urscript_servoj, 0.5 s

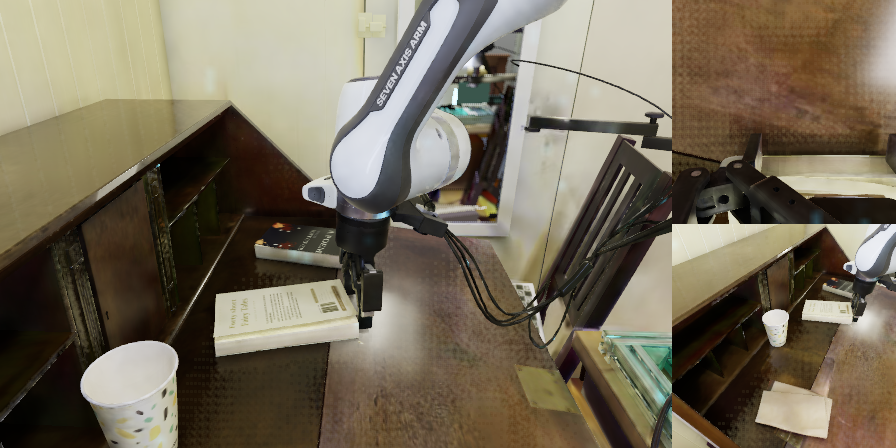R joints -5 19 -20 -136 19 156 -57, 461 -228 4, 5 1 -100, -28 96 0, 88. Camera 443 396 428, 7 -91 -41, -100 -8 0
servoj([-0.0857, 0.3294, -0.3471, -2.3664, 0.3362, 2.7164, -0.9886])
rq_move(0)

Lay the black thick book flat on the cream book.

servoj([-0.0689, 0.3248, -0.3665, -2.3694, 0.3441, 2.7087, -0.9872])
rq_move(1)
